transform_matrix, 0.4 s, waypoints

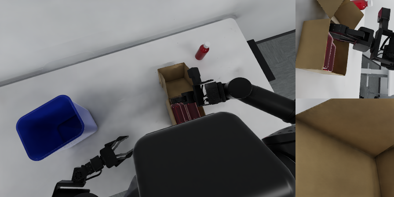R 268 -144 90, 16 49 -85, 0 -87 -50, 40. L 132 134 183, 24 -92 -31, -97 -26 0, 50. Camera 154 46 859, 21 -6 -97, -28 -96 0
right matrix: 0.987 0.001 0.160 0.268 -0.079 -0.866 0.494 -0.144 0.139 -0.500 -0.855 0.090; gripper: 0.040
left matrix: 0.080 -0.966 0.244 0.132 -0.304 -0.257 -0.917 0.134 0.949 -0.001 -0.315 0.183; gripper: 0.050

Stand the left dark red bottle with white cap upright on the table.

right matrix: 0.987 0.002 0.162 0.269 -0.080 -0.864 0.497 -0.135 0.140 -0.503 -0.853 0.063
left matrix: 0.081 -0.967 0.244 0.132 -0.306 -0.257 -0.917 0.135 0.949 -0.001 -0.316 0.182
